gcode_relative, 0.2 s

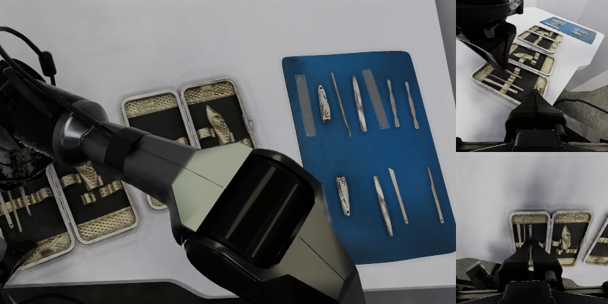R 257 38 38, 0 2 -100, 34 -94 -2, 3. L 171 29 18, 49 -63 -60, -73 -68 11, 0. Camera 2 -13 851, 32 -23 -92, -6 -97 22

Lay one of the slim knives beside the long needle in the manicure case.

T1 G91 G1 X-0.6 Y-0.4 Z-1.4 A-0.1 B-0.1 C0.1 S0.0
